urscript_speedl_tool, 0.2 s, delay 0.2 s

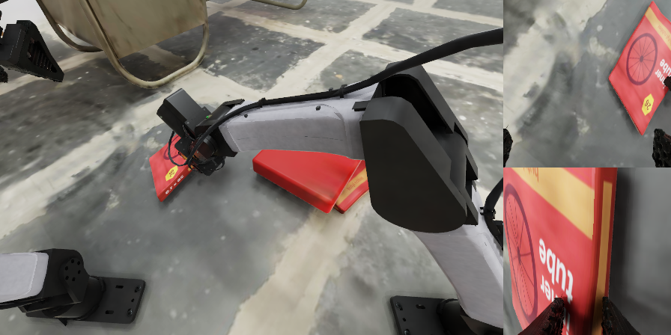R -160 416 348, -41 79 46, 69 60 -41, 28. L -356 158 310, 1 90 44, 100 1 -4, 94. Camera 462, -2 80 60, 100 3 0

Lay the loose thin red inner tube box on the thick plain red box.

speedl(in_tool([-0.007, 0.009, -0.092, 0.07, 0.01, 0.01]), a=5) # right
rq_move(254) # right
speedl(in_tool([0.000, 0.000, 0.000, 0.00, 0.00, 0.00]), a=5) # left
rq_move(0) # left
